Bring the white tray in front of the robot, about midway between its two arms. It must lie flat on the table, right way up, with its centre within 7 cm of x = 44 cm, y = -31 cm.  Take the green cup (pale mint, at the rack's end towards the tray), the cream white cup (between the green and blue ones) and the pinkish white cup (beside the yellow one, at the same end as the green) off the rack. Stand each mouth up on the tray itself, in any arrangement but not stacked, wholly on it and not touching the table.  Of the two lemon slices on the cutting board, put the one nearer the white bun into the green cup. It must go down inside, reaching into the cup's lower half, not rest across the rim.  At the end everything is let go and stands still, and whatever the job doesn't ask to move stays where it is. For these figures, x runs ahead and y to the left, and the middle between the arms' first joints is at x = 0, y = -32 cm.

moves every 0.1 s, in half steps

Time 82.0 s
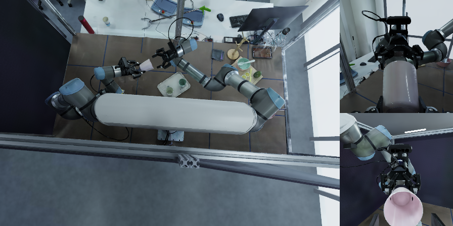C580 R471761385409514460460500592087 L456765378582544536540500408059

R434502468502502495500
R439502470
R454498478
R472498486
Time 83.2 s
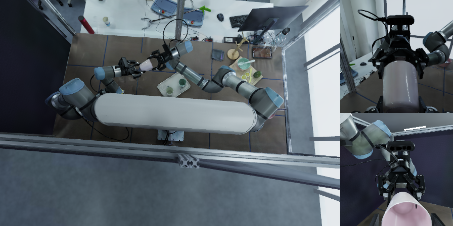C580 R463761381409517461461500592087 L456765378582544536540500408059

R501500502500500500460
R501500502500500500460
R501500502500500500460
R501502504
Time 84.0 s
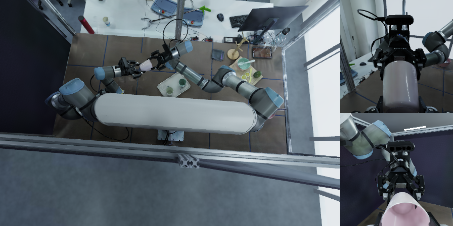C580 R463761381409516461460500592075 L456765377582544536540500408059

L501500502502500499518
L501500502502500499518
L501500502502500499518
L501500502500500500518
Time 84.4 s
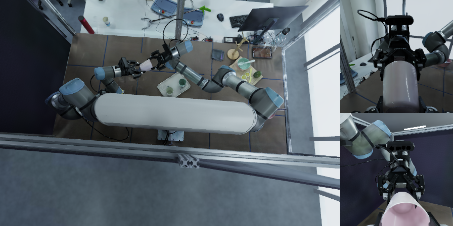C580 R463761381410517461460500592075 L456765378582544536540500408066

L471476489500500500518
L443452475
L444452477
L455460480
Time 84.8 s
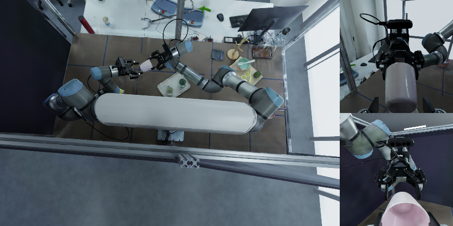C580 R463761381410517461460501592075 L452762376582544536540500408077

L472476486
L487486492
L492494496
L497496497
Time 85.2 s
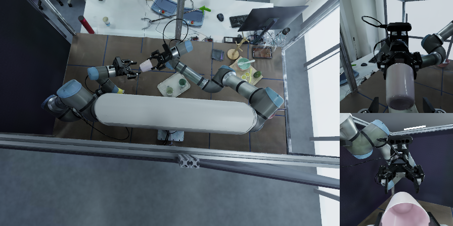C580 R463761381410517461460501592075 L449759375582544536540500408077

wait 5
R498500501
R494504506497502499490
R486512513494508496490
R478522522489512491490
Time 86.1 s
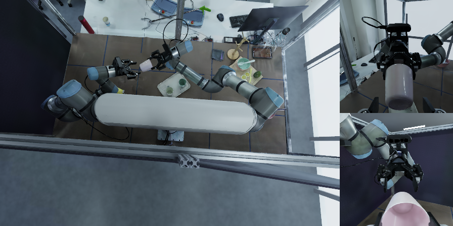C580 R463761382409517462462501592075 L449758375582544536540500408077

R469534532484520484490
R461548539478524480490
R455562547476530474490
R452580557473534469490
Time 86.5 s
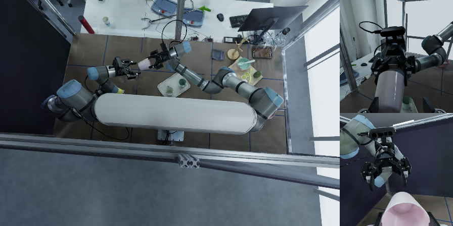C580 R459766387407522469471511595075 L449759374582544536540500408077

R453600565471540465490
R456622570469544460490
R464642574470546455490
R475664576470548449490
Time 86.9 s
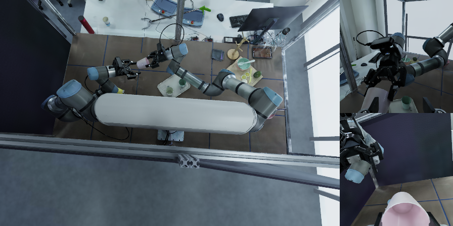C580 R453780395407533482491526596075 L449759375582544536540500408077

R489684573470550445490
R505704570471550440490
R526718563472550436490
R545730552474548431490
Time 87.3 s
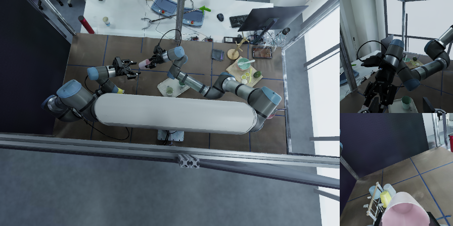C580 R453799403414551495515536592075 L449759375582544536540500408077

R567736541475546428490
R589738526477542426490
R610736513480540424490
R627728501480536424490
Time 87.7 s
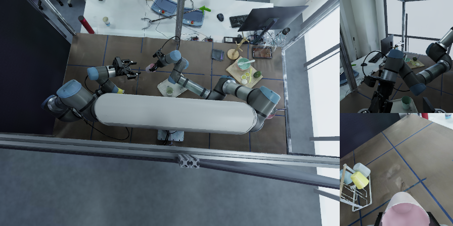C580 R463831409436577504547535581075 L449759375582544536540500408077

R642716487482532424490
R653700477483528426490
R658682467485524427490
R660660460487520431490
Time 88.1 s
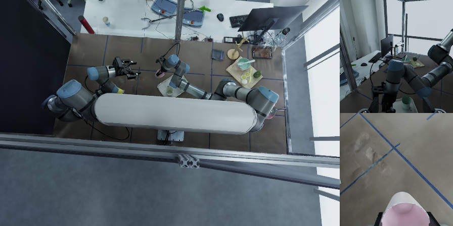C580 R478853408460591504564525573075 L449759375582544536540500408077

R654638456486516435490
R647616454488512441490
R632596455488510447490
R615576458491508455490
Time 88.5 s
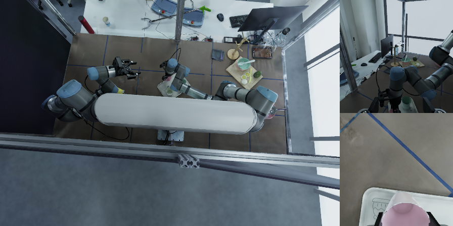C580 R498871403488599501574508567075 L449759375582544536540500408077

R591558464492506465490
R566540471495504474490
R542524479497502484490
R523514486499500490490
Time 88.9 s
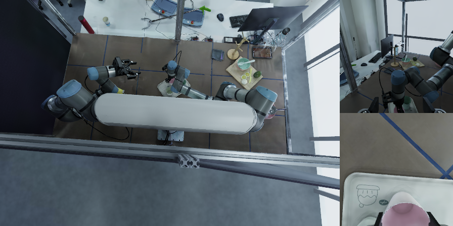C580 R507876400500600499576501565075 L449759375582544536540500408077

R510508492
R504504494
R501502496
R499502496
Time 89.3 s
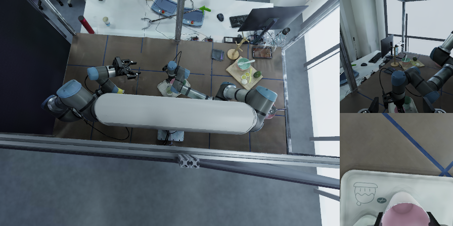C580 R509877399502600498576499565075 L449759375582544536540500408077

R499500496
hold
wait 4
R500510500
R500518500
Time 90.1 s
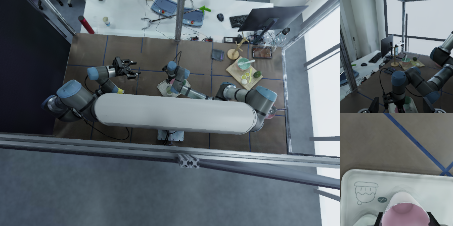C580 R508877399502600498576500565075 L449759375582544536540500408077

R500520500
R503522501
R503516501500502500514
R503512501500502500513
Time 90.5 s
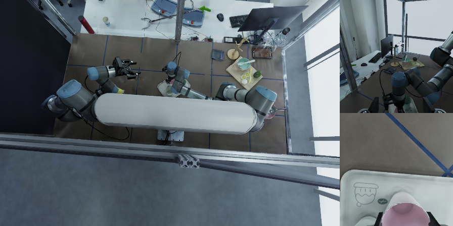C580 R508879399502600498576500566075 L449759375582544536540500408077

R503508501500500500513
R503506501500500500513
R504458501500500500513
R504410501
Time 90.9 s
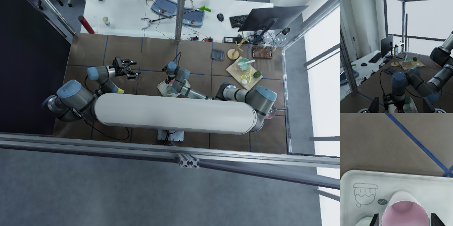C580 R508879399502600498576500565087 L449759375582544536540500408077

R504410501
R503424503
R499448503
R497470503
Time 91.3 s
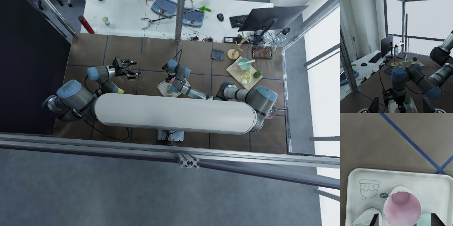C580 R509869398502600498576500565087 L449759375582544536540500408077

R497484503
R499496503
hold
R500508500
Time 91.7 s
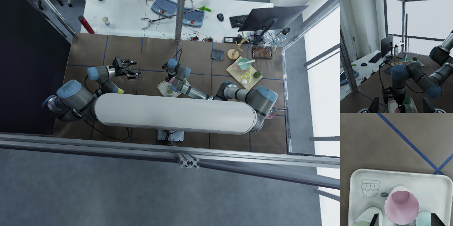C580 R508867399502600498576500565087 L449759375582544536540500408077

R500508500
R500508500
R502508499
R501506497
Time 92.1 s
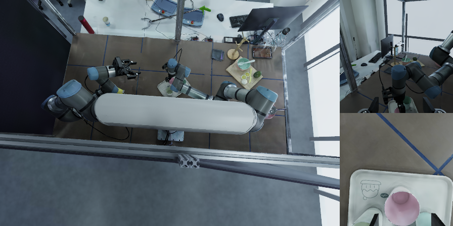C580 R508867399501600499576500565087 L449759375582544536540500408077

R501504497
R501504497
hold
hold
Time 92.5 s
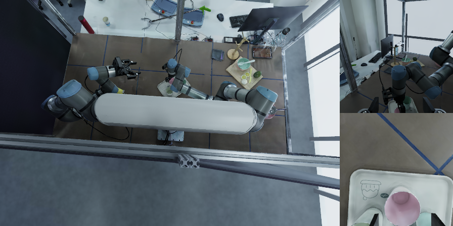C580 R508868399502600499576500565087 L449759375582544536540500408077

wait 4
R524504515499504498500
R594518559499514496500
R702534619500530494500
R691530612502528493500
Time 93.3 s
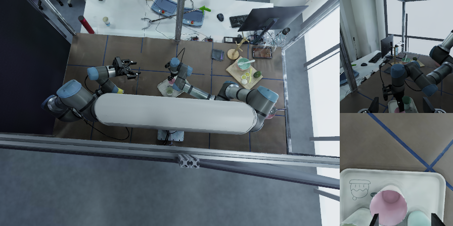C580 R514869402503600498578499563087 L449759375582544536540500408077

R799538655501544491500
R740528619502536493500
R685518589502528495500
R786516611502542495500
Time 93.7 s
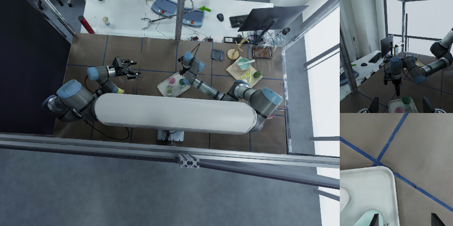C580 R547874419506600498587496549087 L449759375582544536540500408077

R730510586503534497500
R688506568501528497500
R806500583503544497500
R748498563501536497500
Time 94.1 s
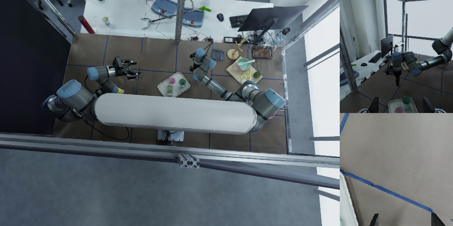C580 R576875429507600498593494536087 L449759375582544536540500408077

R705496550501530497500
R821486548502548499500
R759488534502538499500
R711488525502532499500
